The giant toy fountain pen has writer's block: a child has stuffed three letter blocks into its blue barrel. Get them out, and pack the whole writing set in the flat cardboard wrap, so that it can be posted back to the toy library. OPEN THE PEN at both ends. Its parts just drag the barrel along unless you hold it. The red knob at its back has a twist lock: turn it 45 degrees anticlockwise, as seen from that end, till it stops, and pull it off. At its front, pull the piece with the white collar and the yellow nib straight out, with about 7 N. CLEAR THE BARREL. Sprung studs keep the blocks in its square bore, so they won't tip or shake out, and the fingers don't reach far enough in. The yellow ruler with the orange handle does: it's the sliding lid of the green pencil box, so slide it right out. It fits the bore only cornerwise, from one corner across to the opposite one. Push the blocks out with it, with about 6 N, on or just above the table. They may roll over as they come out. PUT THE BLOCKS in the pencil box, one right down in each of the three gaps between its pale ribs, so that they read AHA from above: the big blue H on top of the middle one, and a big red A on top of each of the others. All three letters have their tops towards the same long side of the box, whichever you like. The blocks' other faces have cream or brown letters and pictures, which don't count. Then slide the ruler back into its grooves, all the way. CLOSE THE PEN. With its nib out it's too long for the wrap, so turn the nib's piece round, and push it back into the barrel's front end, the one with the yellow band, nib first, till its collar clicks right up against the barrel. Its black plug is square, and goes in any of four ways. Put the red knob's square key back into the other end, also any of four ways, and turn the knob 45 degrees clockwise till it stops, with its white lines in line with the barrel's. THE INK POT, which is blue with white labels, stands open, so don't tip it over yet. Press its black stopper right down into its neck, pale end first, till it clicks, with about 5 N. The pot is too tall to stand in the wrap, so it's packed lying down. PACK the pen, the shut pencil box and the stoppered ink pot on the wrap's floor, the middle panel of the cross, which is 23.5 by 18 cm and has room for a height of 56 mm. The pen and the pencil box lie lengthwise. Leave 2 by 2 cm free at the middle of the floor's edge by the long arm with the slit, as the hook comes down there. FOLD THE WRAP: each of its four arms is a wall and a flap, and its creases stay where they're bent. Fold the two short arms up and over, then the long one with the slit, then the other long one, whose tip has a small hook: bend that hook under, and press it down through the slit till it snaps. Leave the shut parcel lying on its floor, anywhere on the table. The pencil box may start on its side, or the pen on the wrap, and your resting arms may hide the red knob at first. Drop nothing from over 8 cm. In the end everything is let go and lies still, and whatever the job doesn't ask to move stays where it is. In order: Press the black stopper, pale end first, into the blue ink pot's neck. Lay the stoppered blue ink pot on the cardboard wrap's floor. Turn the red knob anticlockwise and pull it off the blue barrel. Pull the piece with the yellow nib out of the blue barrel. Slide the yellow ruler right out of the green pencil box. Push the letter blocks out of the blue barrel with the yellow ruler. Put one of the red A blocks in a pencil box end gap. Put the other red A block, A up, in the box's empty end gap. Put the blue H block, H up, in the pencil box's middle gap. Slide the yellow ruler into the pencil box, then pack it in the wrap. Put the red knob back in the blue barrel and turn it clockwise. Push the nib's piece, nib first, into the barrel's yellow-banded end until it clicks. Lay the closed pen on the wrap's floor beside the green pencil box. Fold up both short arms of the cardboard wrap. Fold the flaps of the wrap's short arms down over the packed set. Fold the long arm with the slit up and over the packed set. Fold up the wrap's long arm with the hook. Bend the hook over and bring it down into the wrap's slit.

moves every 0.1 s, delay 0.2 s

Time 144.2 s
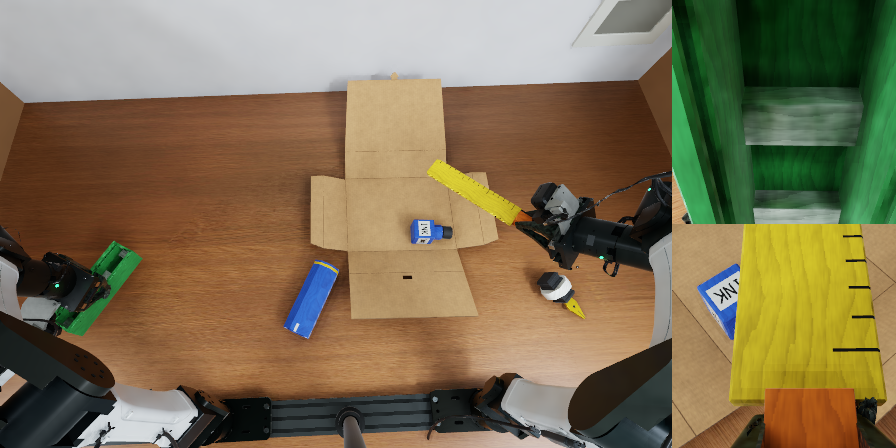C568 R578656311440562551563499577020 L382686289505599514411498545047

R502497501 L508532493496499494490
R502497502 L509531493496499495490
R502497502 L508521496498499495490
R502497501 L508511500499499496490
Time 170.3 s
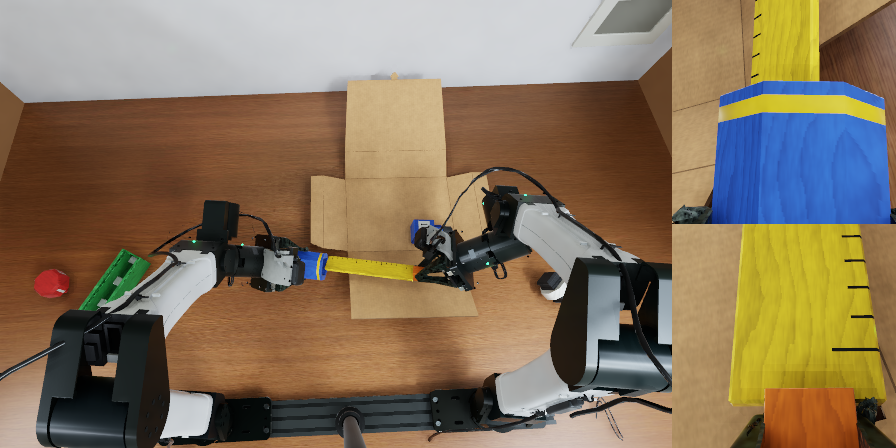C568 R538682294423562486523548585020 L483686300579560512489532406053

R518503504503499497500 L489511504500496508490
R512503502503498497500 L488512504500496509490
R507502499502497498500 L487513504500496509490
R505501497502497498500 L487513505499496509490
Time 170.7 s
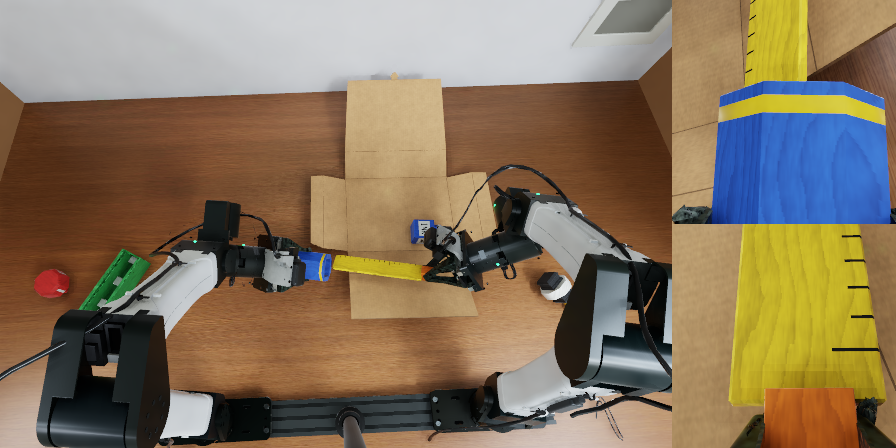C568 R541681294423562487523546586020 L484685300581558511489533406053

R503501496502498499500 L487514505499495510490
R502500495502498499500 L487514505499495510490
R501500494 L487514505499495510490
R502500494 L486514505499495510490
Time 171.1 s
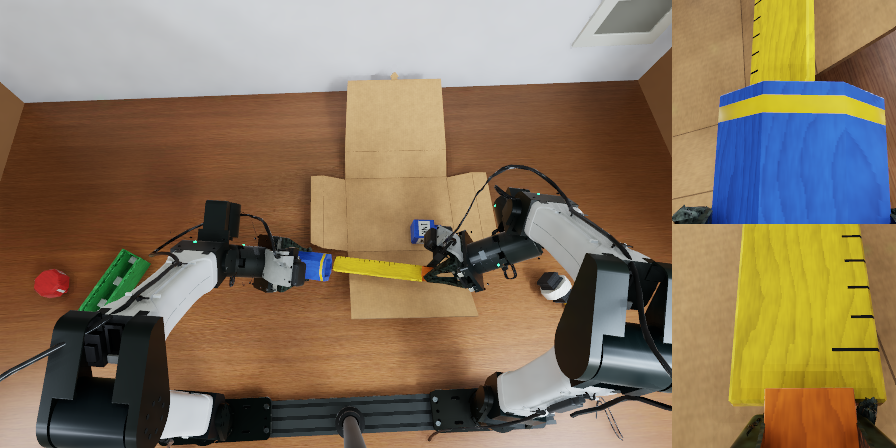C568 R541681293423562487522546586020 L484684300581557511489533406053

R502500495 L486514505499495510490
R503500497 L486514505499495510490
R503500497 L486514505499495510490
R503500497 L486514505499495510490
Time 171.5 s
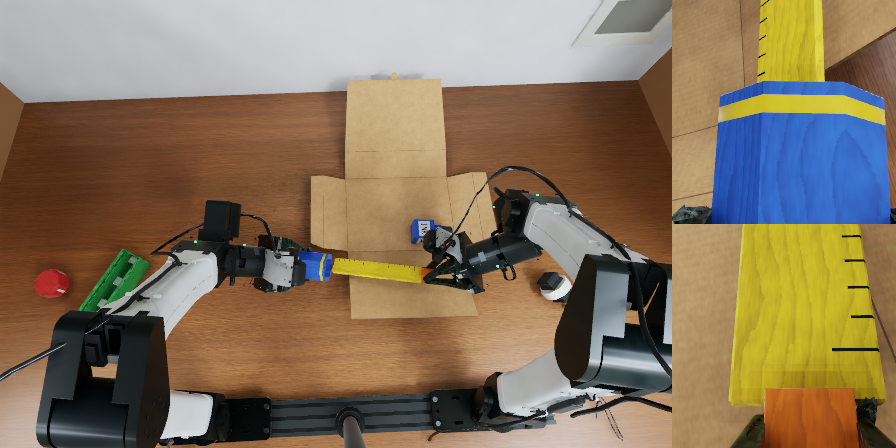C568 R541681293423562486521546586020 L484684300581557511489533406053

R503500497 L487514505500495510490
R503500497 L488513505500496509490
R503500498 L490511503499496507490
R503500499 L491510503499497506490
R503501499 L492509503499497506490
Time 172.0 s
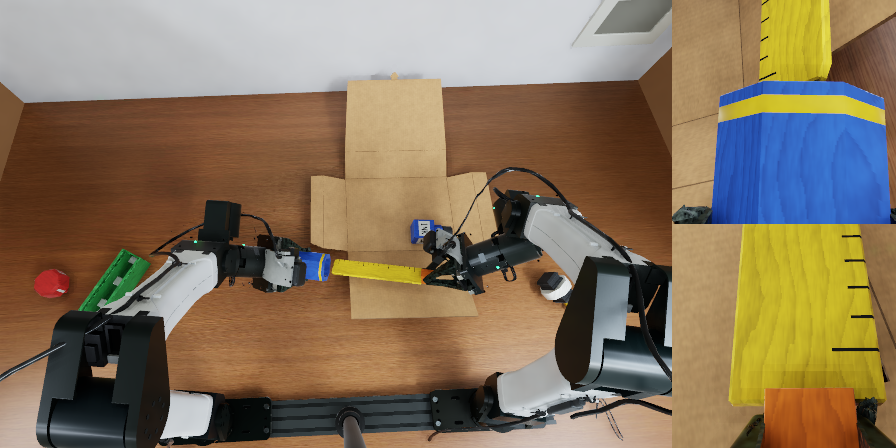C568 R541681292423562486521545587020 L484686300579560512489533406053

R502501499 L492509503499497506490
R502502499 L492510503499497506490
R502501499 L492509503499497506490
R502501499 L492509503499497506490
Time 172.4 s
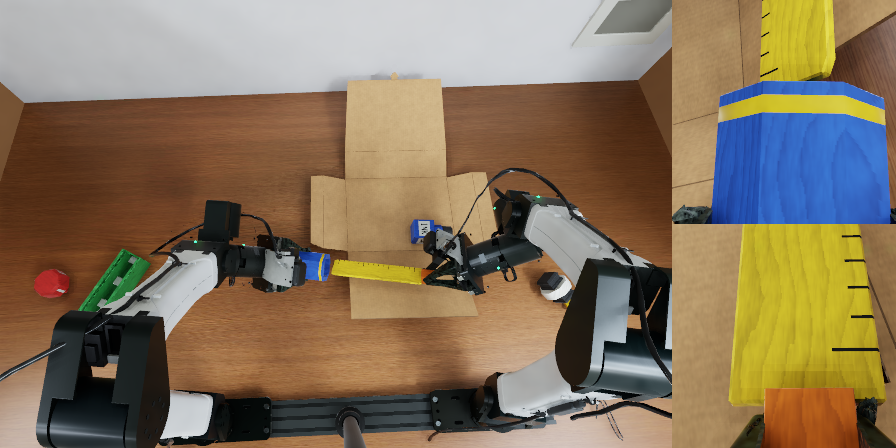C568 R541681292423562486520544587020 L484686300579560512489533406053

R502502499 L492509503499497506490
R502502499 L492509503499497506490
R502502499 L492509503499497506490
R503501500 L493508502499497505490
R503501500 L494506501499498504490
R502501500 L496504501
R502501500 L497503501
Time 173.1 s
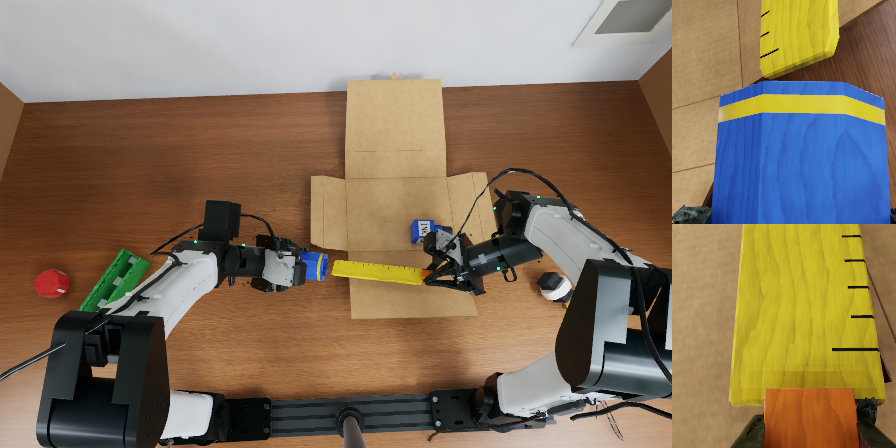C568 R541681292423562486520544587020 L482687301576563513489532406053

L498502501
L498502501
L498502501
L498501501
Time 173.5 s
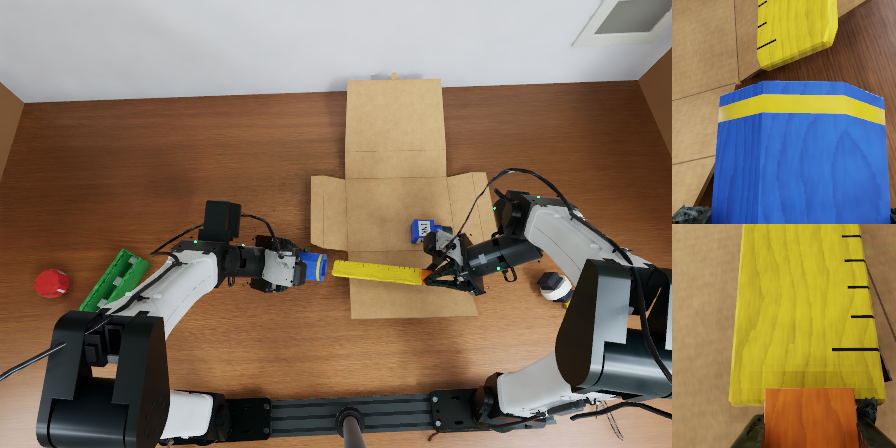C568 R541681292423562486520544587020 L482688301576564513489532406053

L498501501
L498501501
L498501501
L498501501
L499501501
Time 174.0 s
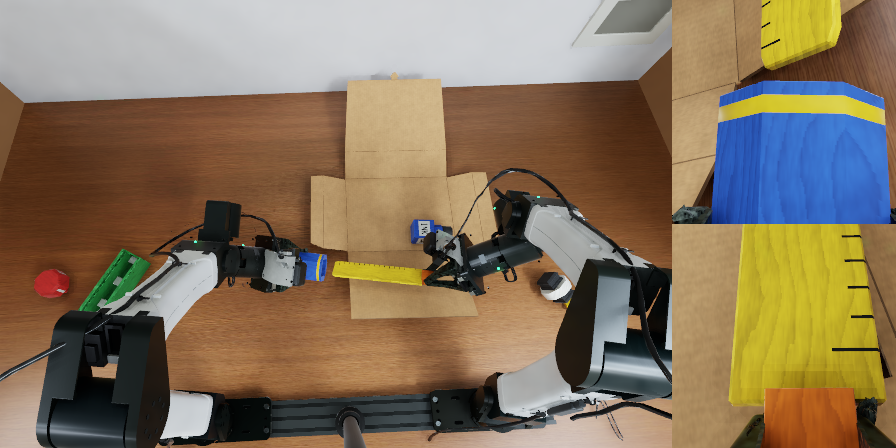C568 R541681292424563486520544587020 L482688301576564513489532406053

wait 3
R497499499
R493498497
R489498498
R486499499
R484501499
R484501499496501501500
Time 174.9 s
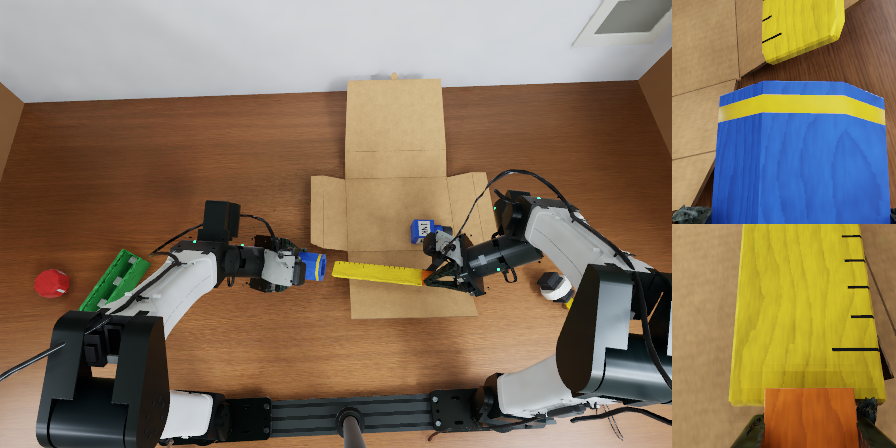C568 R540681292424564487520542588020 L482688301575565513489531406053

R484500499496501502500
R483499499497501502500
R483499500497502502500
R483499499497502503500
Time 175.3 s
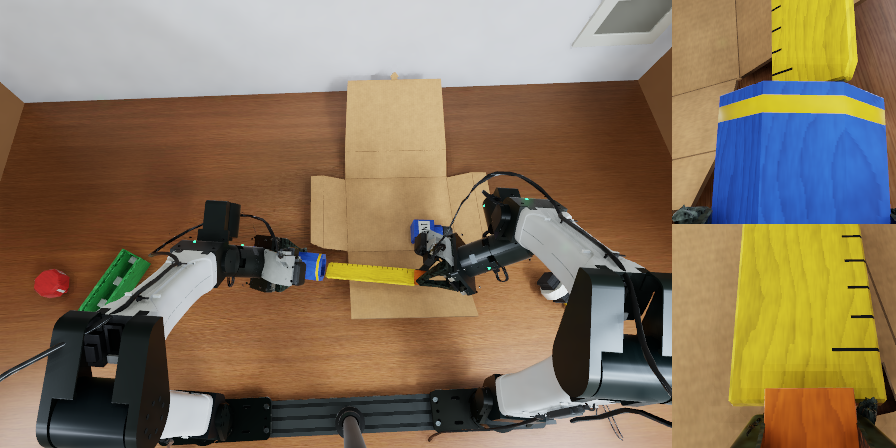C568 R537682292425565486520543588020 L482688301575565513489531406053

R486498499497502503500
R485497499497502503500
R484497499497501503500 L502499499
R482497499497501504500 L503498498
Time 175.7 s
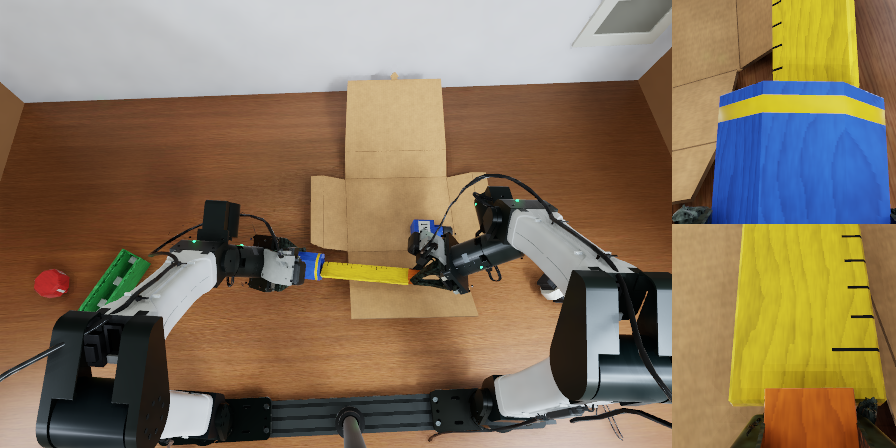C568 R534683292426565486521543588020 L481688301574566514490531406053

R483497498497501504500 L504498498500501497490
R485497497497501504500 L505497497500502496490
R487496497497501504500 L507496496500502496490
R488496497498500505500 L507496496500503495490
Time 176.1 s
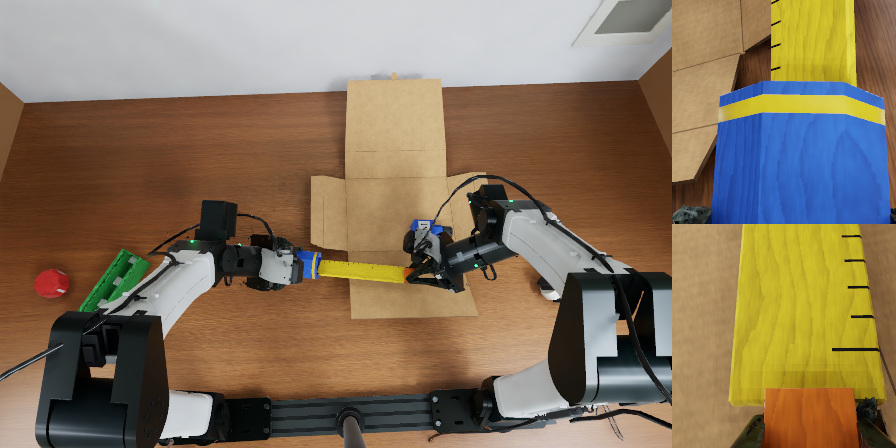C568 R533683293426566486522543588020 L479689302572568515491531405053

R489496497498500505500 L508496496500503495490
R489496497499500505500 L508496496500503495490
R489496497499500505500 L508496496500503495490
R489496497498500505500 L508496496500503495490
R489496497498500505500 L508496496500503495490
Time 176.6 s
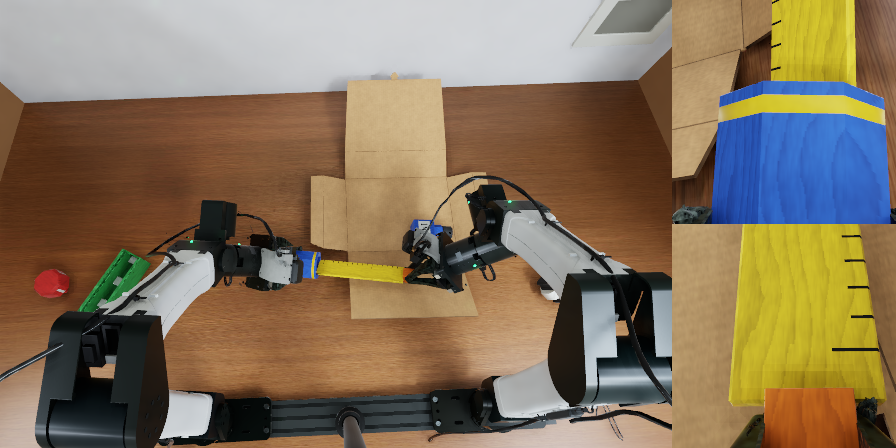C568 R532683293426566486523543587020 L479689302572568515491531405053

R489496497498500505500 L508496496500503495490
R489496497498500505500 L508496496500503495490
R489496497498499505500 L507496496500503495490
R489496497498499505500 L507496496500503495490
R490496497499499504500 L507495496500502496490
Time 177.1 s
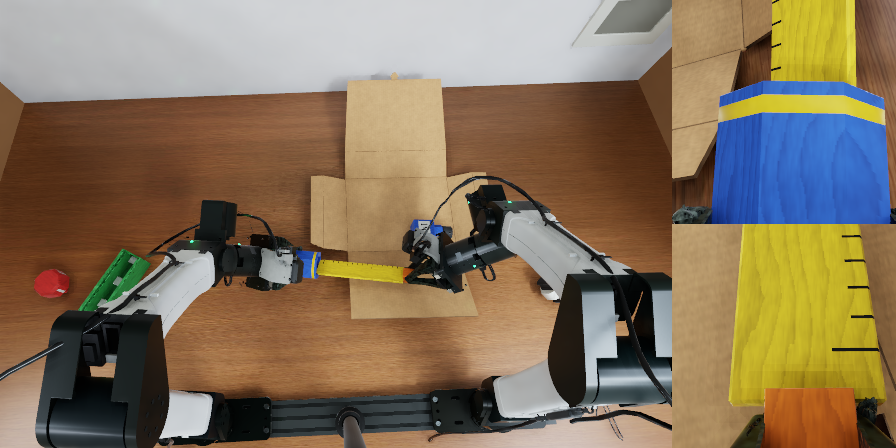C568 R532683293426566486523544587020 L479689302572567515491531405053

R494499498 L502500498
R497500498 L497504500500499503490
R498501498 L495505500500499504490
R498501498 L494506500500498505490
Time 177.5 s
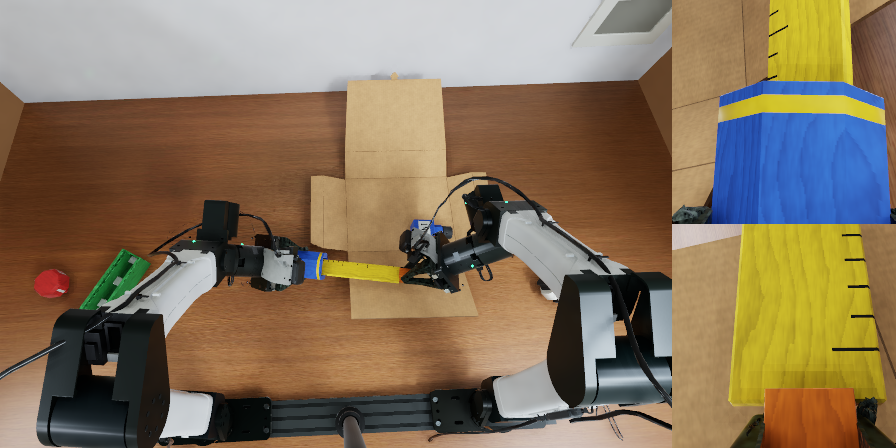C568 R530681293423563486520545587020 L482686301578561513490532406053

R498502498 L494506501500498505490
R498502498 L494506500500498505490
R498502498 L494506500500498505490
R498502498 L494506500500498505490
R499502498 L494506501500498505490
R499502498 L494506501500498505490
R499501498 L494506500500498505490
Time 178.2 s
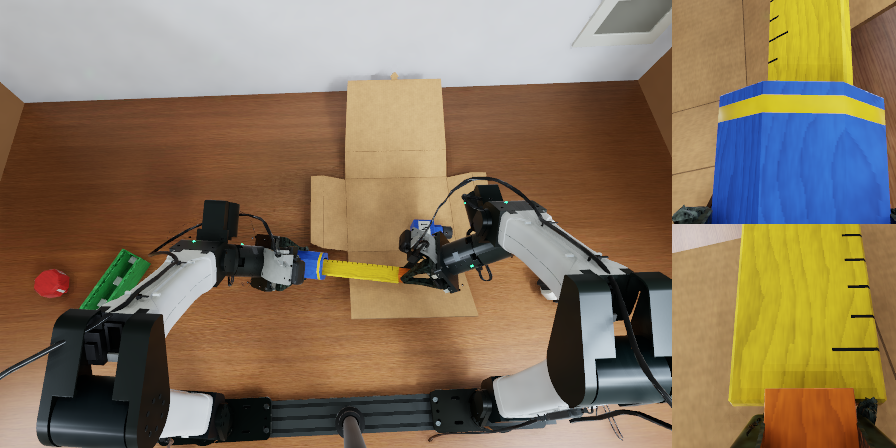C568 R530681293423563486520544587020 L483686301578561513490532406053

R499501498 L494506500500498505490
R492501500 L496505500500499504490
R485502501499500501500 L497504499500499503490
R479501502500500502500 L499502498499500502490
R475499502499500503500 L503500496499501500490
R475497502497501503500 L503499496499502499490
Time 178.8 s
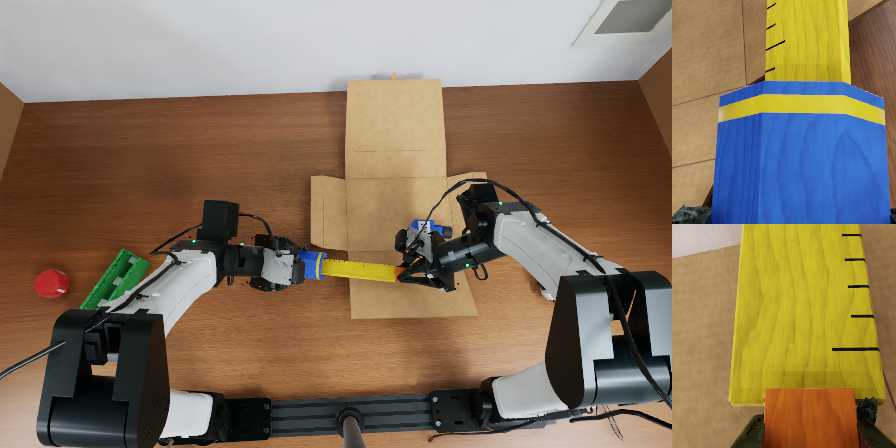C568 R526683294424563487519542589020 L482687301578562513490532406053

R475497502497501503500 L503499496
R476497502497502503500 L502500496
R476498502497502503500 L502501497500501501490
R476498502496502503500 L502501497
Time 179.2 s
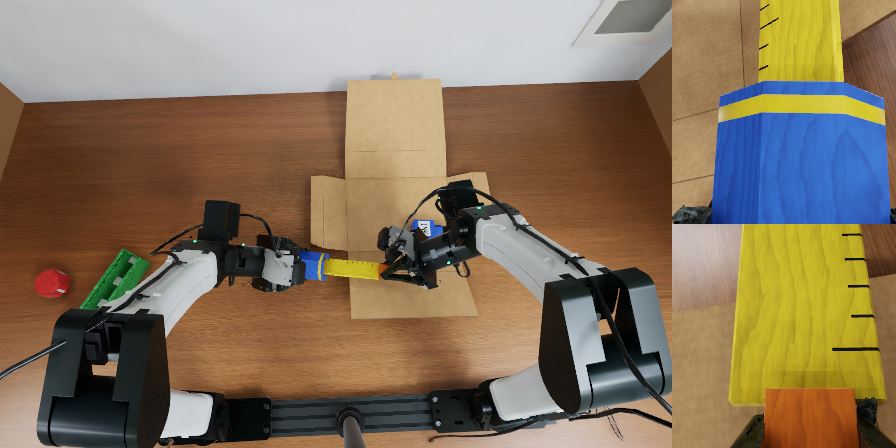C568 R519683295423562487518540590020 L483686300579560512490532406053

R476497503496501503500 L502500496
R475498503496501503500 L502500496
R474498503496501503500 L502500496
R474499504496501503500 L502500496
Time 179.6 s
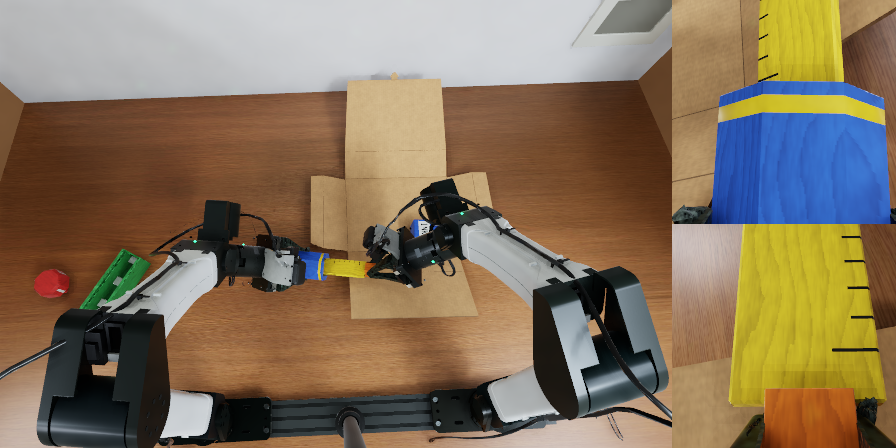C568 R513683296423563488518540590020 L483686301579560512490532406053

R474500504496500503500 L501501496
R473500504497500503500 L501501496
R473500505497499503500 L501501496
R480498504497499503500 L502500496
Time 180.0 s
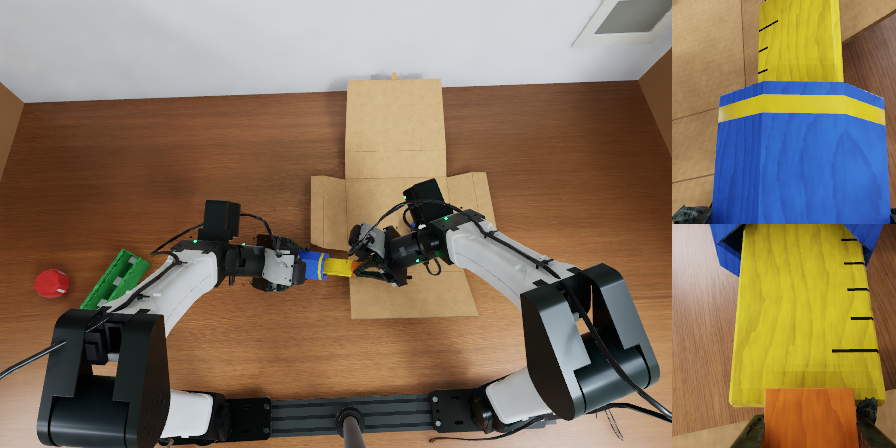C568 R506684297423562488519540589020 L483686301579560512490532406053

R481498504497499503500 L501501497
R481498505498499502500 L500501498
R481498505 L499501498
R483498505 L499501498500500501490
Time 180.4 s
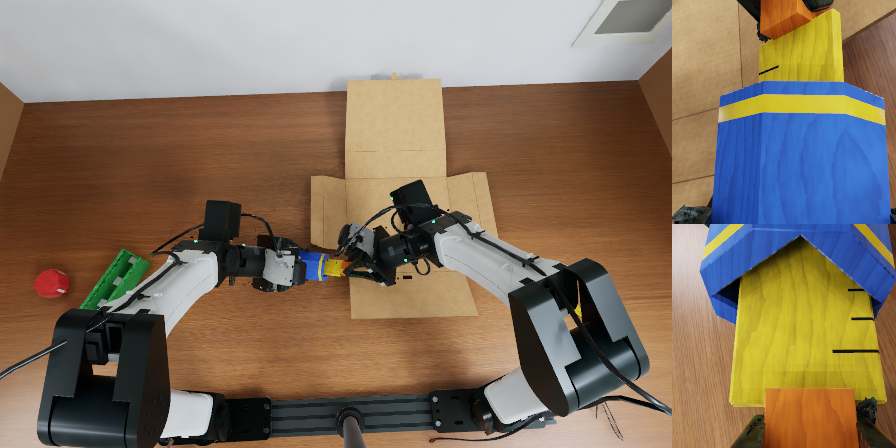C568 R502685297423562488520542589020 L483686300579560511490531406053

R484499505 L498502499
R484499506 L498502499
R486500505 L497503500500499503490
R488501505499499501500 L495504501501499503490
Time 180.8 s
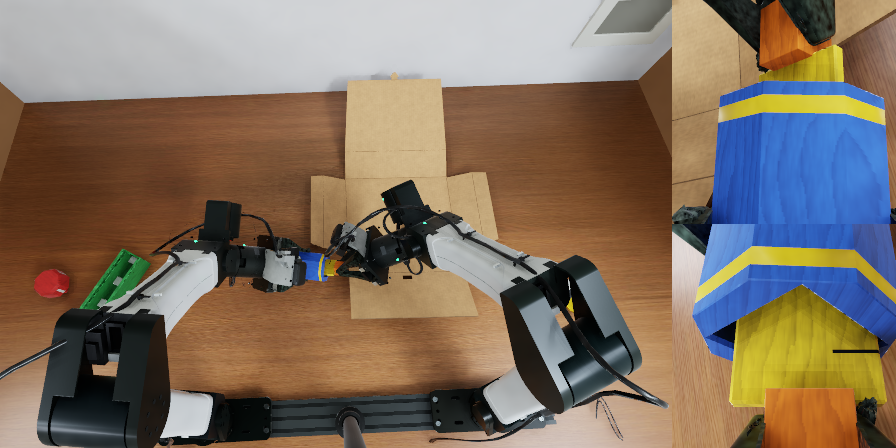C568 R499685298423562487520543588020 L484686300579560511490531406053

R491501504498500500500 L494505502501498504490
R494502503 L493505502501498504490
R495502504 L493506502501498505490
R495502504 L493506502501498505490
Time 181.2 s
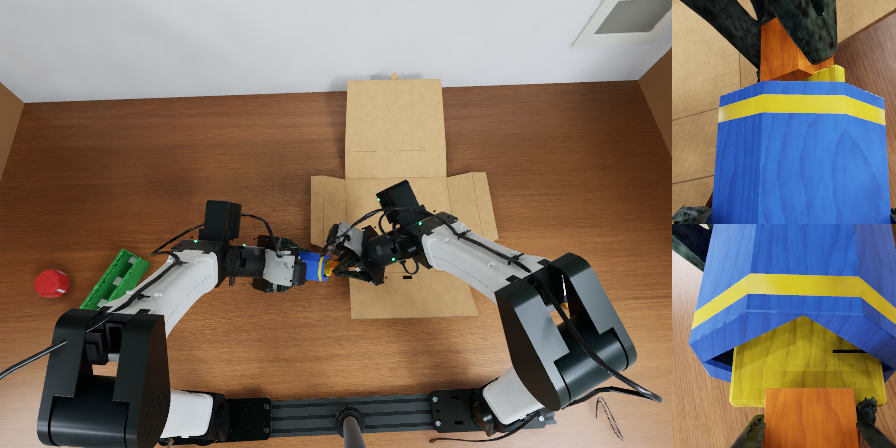C568 R497685298423562487521544588020 L484686300579560511490531406053

R495502504 L493506502501498505490
R495501504 L493506502501498505490
R495502504 L493506502501498505490
R495502504 L493506502501498504490
R495502504 L493505502501498504490
R495502504 L494505501500498504490
R495502504 L495505501500499504490
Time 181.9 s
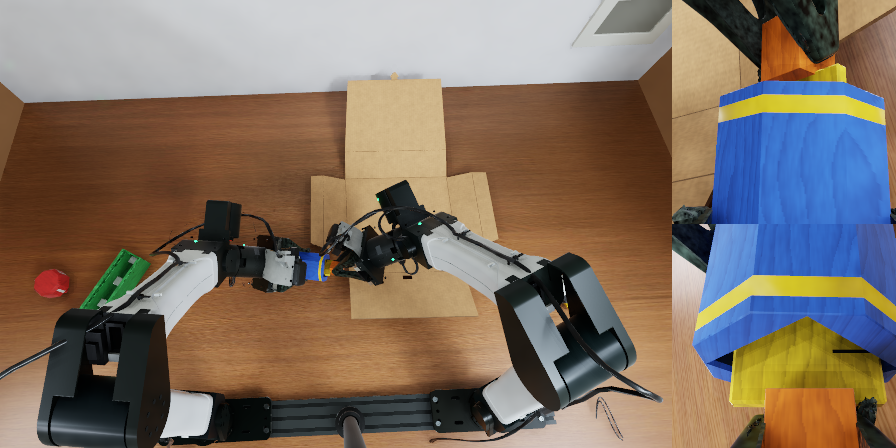C568 R497685298423562487521544587020 L483686300579561511489531406053

R496501503 L496504501500499503490
R498500502 L496503501
R499499502 L496503501
R499499502 L496503501
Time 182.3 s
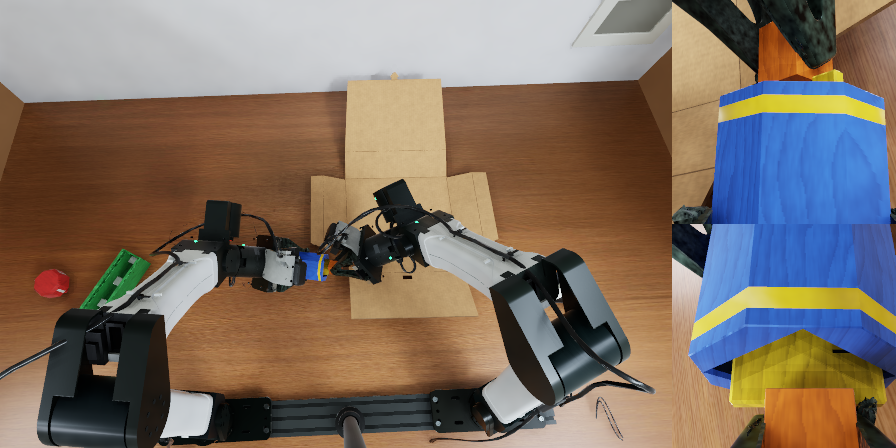C568 R496686298423562486520544587020 L483687300578562512489531406053

R499499502 L497503500
R499498502 L497503500
R499499501 L496503500
R499499501 L496503501
R499499501 L496503501
R499498501 L497503500
R499499501 L497503500
R510496500500500499500 L495504501500499503490
R521494498500501498500 L493505502500498504490
R529492497500501497500 L494504502501498504490
R534490495502501497500 L495504502501498503490
R540490495504501498500 L495504502501499503490
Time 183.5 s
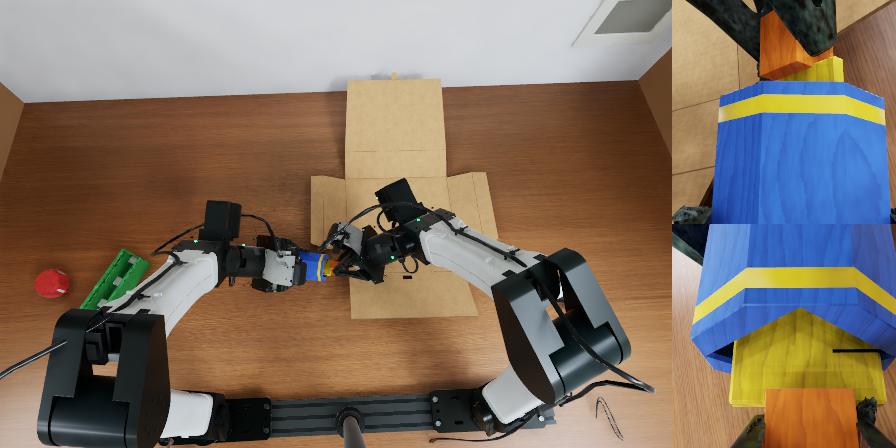C568 R500686297424563484522548585020 L483687300577562512489531405053

R546492495506500499500 L495504501500499503490
R537495495506499500500 L495504500500499503490
R538497495506498501500 L494504501500498503490
R541497492505498501500 L495504500500498503490
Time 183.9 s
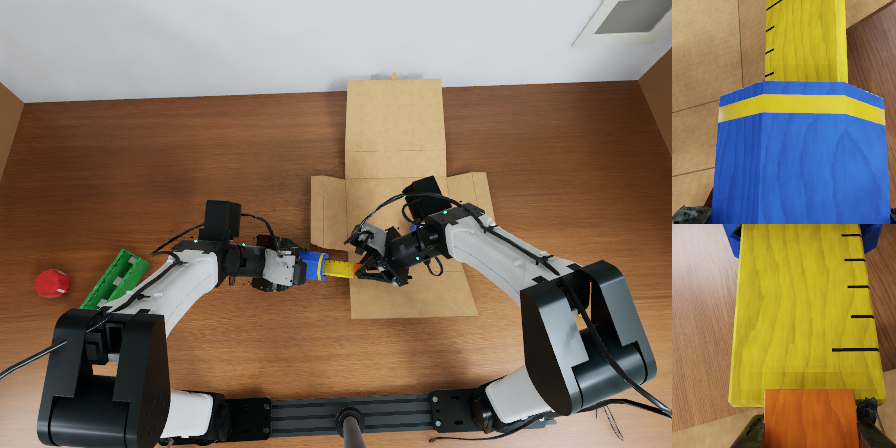C568 R511683296425564485524548584020 L483687301577562512489532406053

R540496493506499501500 L495504500499498503490
R541496493507498501500 L495504500499498503490
R542496491506498500500 L495504500499499503490
R539497493507497500500 L495504499
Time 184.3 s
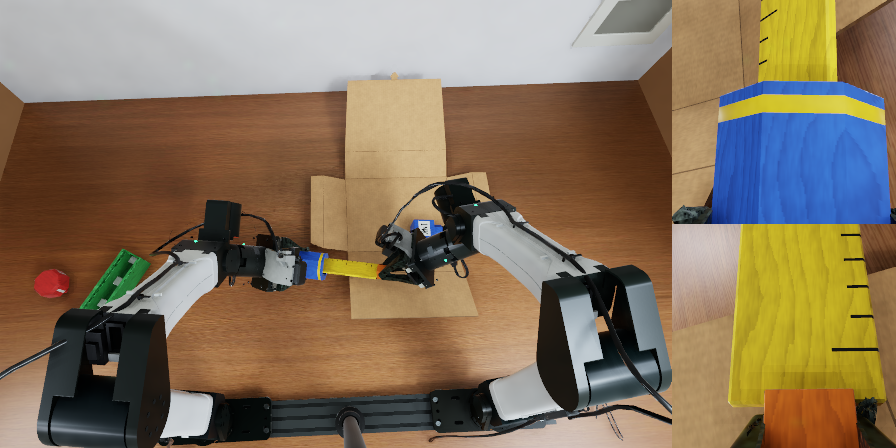C568 R522682294424563484524550583020 L483687301577562513489532406053

R534497496509496500500 L495503500
R530498496508496500500 L496503500
R527498498507497499500 L496503500
R523499500507497499500 L495503500
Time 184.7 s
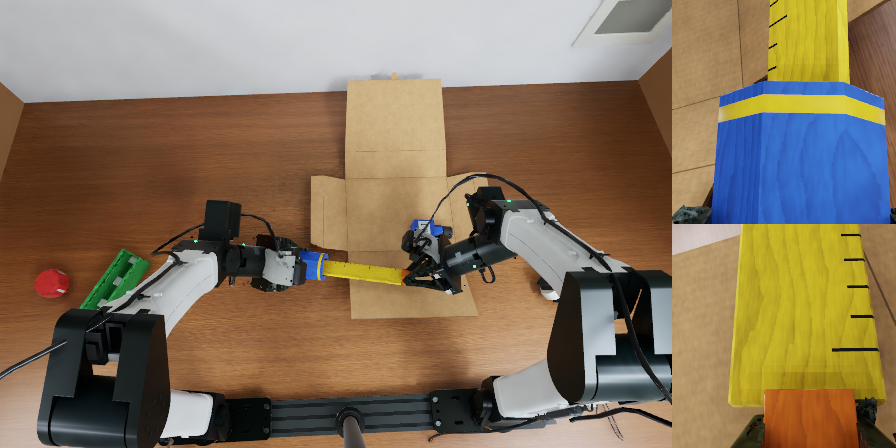C568 R533681291423562484523550584020 L483687301577563512489532406053

R519499501506497499500 L495503500499498502490
R518501500504498499500 L496503500
R516501500503499499500 L496503500
R516501500503499498500 L495503500
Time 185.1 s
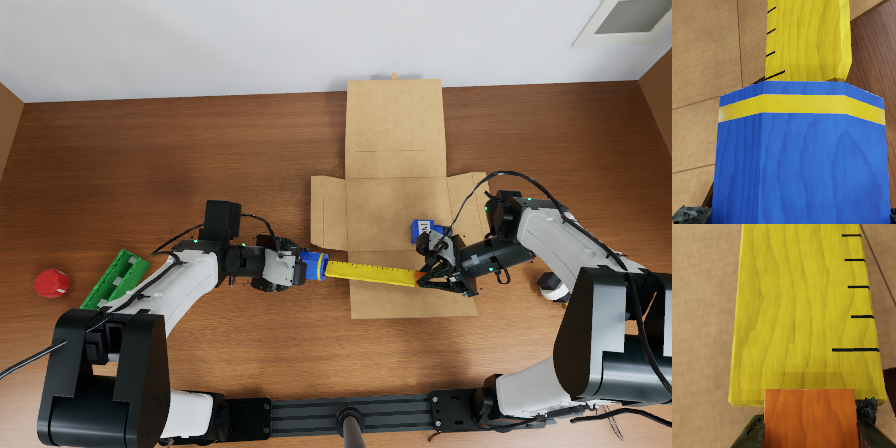C568 R538680291423561485521547586020 L483687301577563512489532406053

R515500499502499498500 L495503500
R516500499 L496503500
R514501499 L496503500
R511502500 L496503500
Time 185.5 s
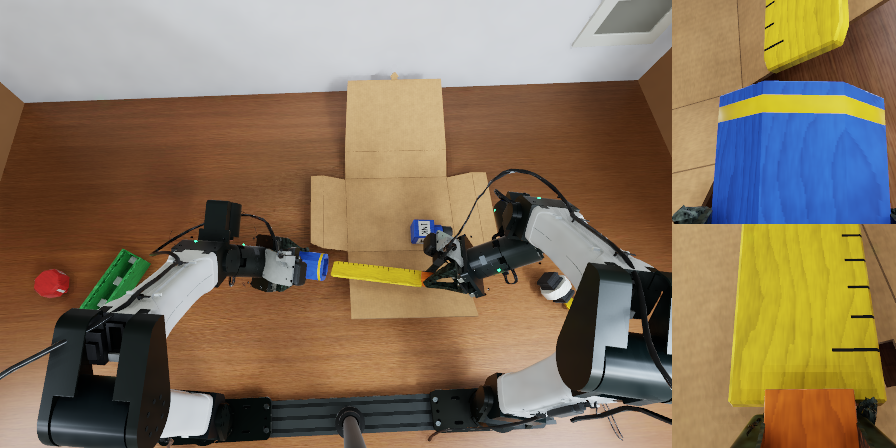C568 R541680290422561485521547586020 L483687301577563512489532406053

R508502500 L496503500
R507501500 L495503500
R507501500 L496503500
R507501500 L496503500
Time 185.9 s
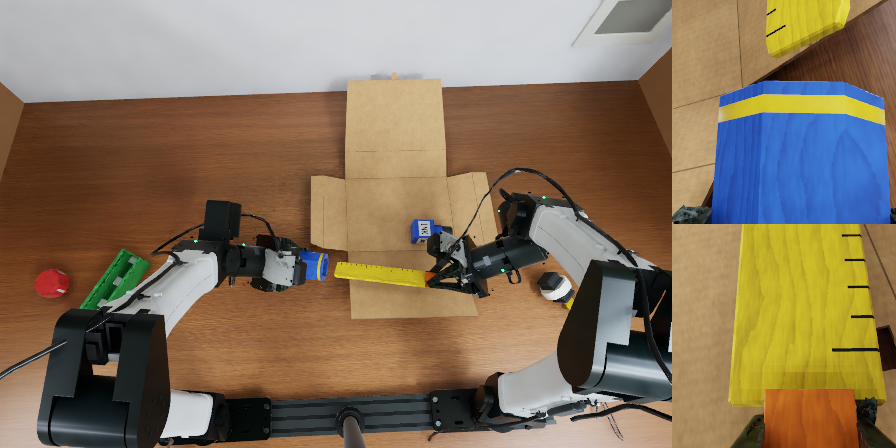C568 R542680290423562485520546587020 L483687301577563512489532406053

R507501499 L497502500
R507501499 L497502500
R506501500 L497502500
R505500500 L497502499
